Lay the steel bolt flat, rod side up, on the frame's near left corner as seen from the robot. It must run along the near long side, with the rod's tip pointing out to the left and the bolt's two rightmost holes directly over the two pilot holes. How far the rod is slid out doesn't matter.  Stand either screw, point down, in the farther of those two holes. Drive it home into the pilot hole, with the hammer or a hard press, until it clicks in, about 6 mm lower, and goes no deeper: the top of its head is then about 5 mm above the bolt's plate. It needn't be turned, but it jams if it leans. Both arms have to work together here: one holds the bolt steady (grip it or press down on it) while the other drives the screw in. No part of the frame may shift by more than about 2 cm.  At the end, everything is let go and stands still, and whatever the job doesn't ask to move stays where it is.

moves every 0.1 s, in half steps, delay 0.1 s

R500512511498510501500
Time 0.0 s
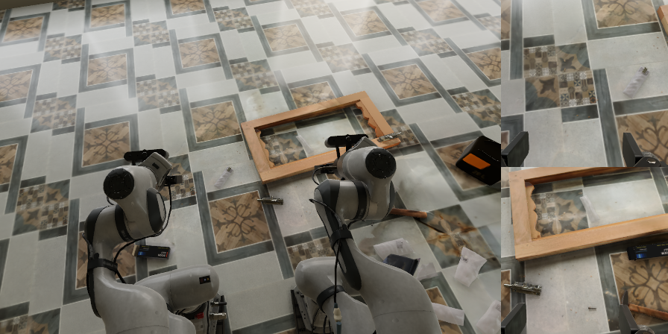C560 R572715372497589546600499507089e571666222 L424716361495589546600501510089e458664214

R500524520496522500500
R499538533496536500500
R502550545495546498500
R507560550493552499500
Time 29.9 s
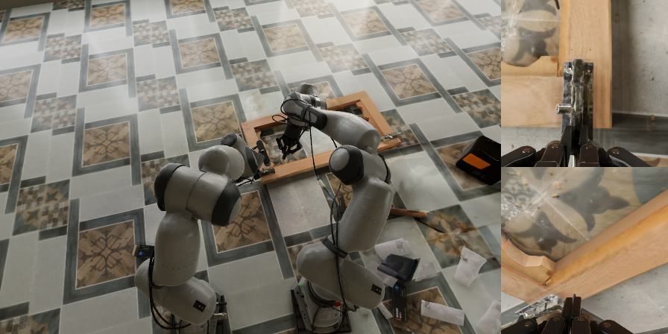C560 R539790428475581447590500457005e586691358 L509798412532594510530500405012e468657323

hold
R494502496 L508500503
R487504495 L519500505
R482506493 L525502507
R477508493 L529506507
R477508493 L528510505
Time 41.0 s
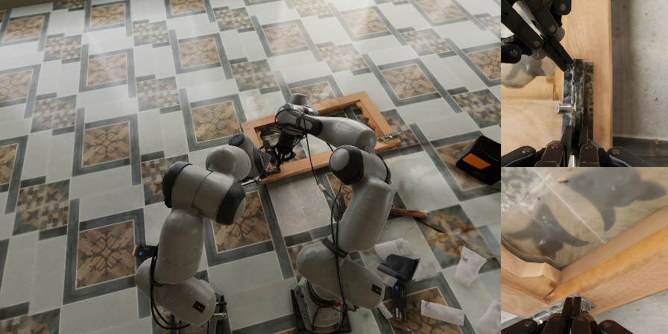C560 R532799422475581447590500457005e586691358 L515800414532594510530500405012e471660325

R500496500 L498502496
R499496498 L498502496
R499494498 L498502496
R499496498500498500514 L498502496
R499496498500498500507 L498502496
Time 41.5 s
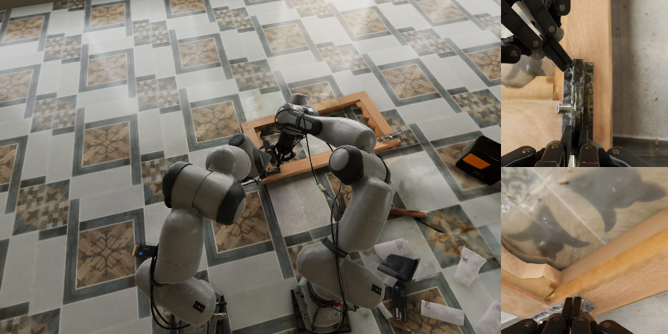C560 R532799422475581447590500457006e586692358 L515800414532594510530500405012e471660325

R499496498500498500506 L498502496
R503498497 L498502496
R503498497 L498502496
L498502496
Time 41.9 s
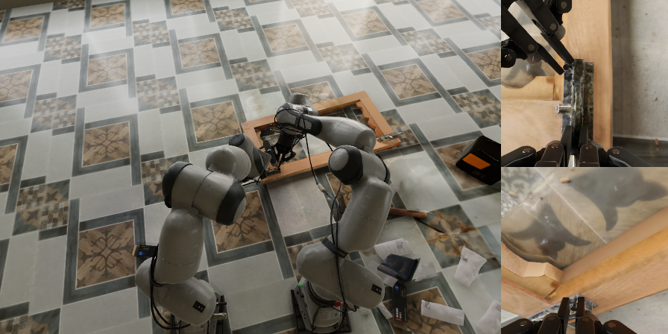C560 R532799422476581447591499458012e585691358 L516800414532594510530500404012e472660325

L498502496
L498502496
L498502496
L498502496
L498502496
R503490501502504499500 L498502496
R503484503502508499500 L498502496
R501478502507520497500 L498502496
R497476499511532495500 L498502496
R491478495515544494500 L498502496
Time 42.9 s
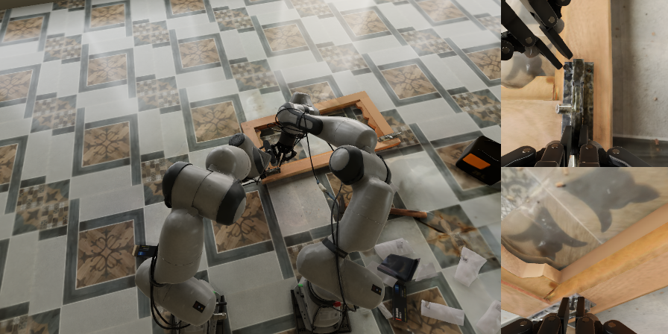C560 R533798424474583450588499453012e587689356 L516800414532594510530500405012e472660325

R487480486516552491500 L498502496
R486486478515554489500 L498502496
R486488473514556487500 L498502496
R485490472514556487488 L498502496
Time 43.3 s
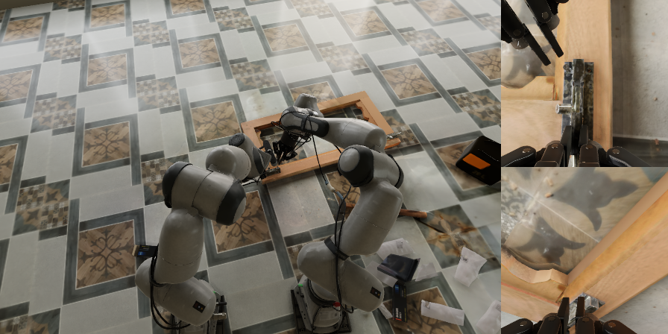C560 R532797425468587463575500434012e591681351 L516800414532594510530500405012e472660325

R488490473513558485488 L498502496
R491492474511558486491e478410444 L498502496
R493492475511558484500e468414446 L498502496
R498494477510558483500 L498502496
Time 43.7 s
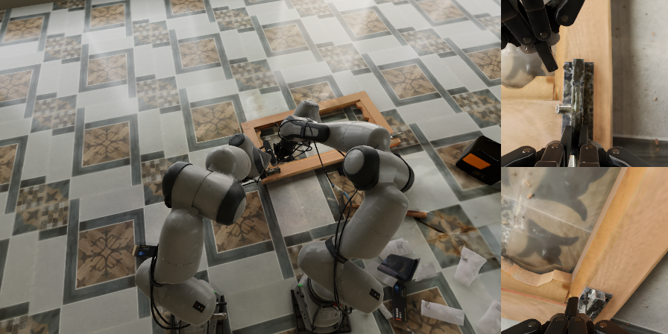C560 R529797424466591476557500418000e590672346 L516800414532594510530500405012e472660325

R502496479509556481500 L498502496
R503498481508548483500 L498502496
R504500483507540486500 L498502496
R503498488504530489500 L498502496
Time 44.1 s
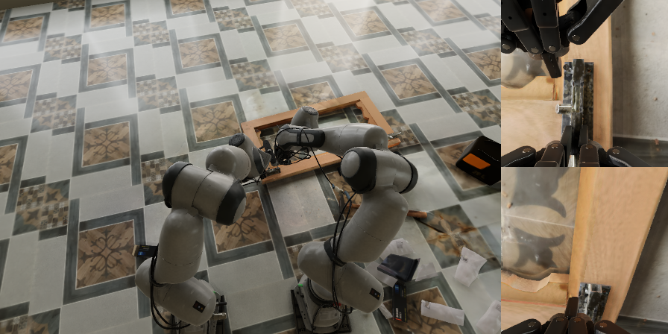C560 R529797422469594486538499408000e587666342 L516800414532594510530500405012e472660325

R504498489504522494500 L498502496
R504496494503516497500 L498502496
R502496495504512498500 L498502496
R500496496504510498500 L498502496
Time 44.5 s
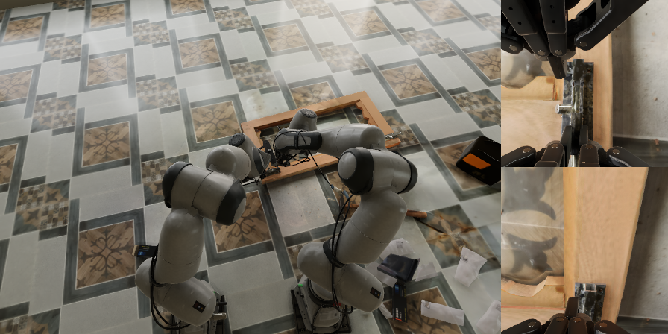C560 R530797422471595488534498406000e585664341 L516800414532594510530500405012e472660325

R498496496504510500500 L498502496
R499496494502508499500 L498502496
R499496494 L498502496
R501496497 L498502496
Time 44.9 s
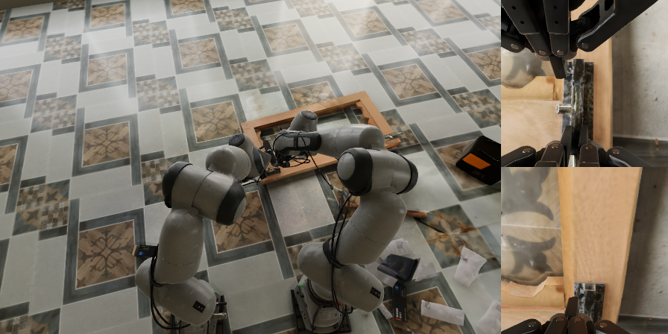C560 R529797421471595490530500405000e584662340 L516800414532594510530500405012e472660325

L498502496
L498502496
L498502496
R498504501 L498502496
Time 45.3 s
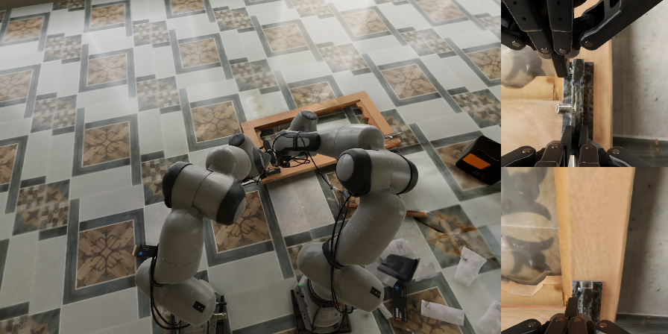C560 R529797421471595490529499404000e583661339 L516800414532594510530500405012e472660325

R498504501 L498502496
R496504502 L498502496
R496504502 L498502496
R496502502 L498502496
R496502502 L498502496
R498502501 L498502496
R498502501 L498502496
R499502503 L498502496
L498502496
L498502496
L498502496
L498502496
R500500504 L498502496
R500500504 L498502496
R499502503 L498502496
R497504503 L498502496
R496506502 L498502496
R496506502 L498502496
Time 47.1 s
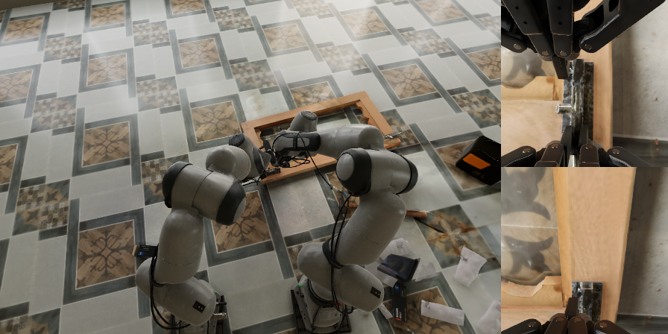C560 R529797421471595490529499404000e583662340 L516800414532594510530500405012e472660325

R498508501 L498502496
R499508503 L498502496
R499508503 L498502496
R499508503 L498502496
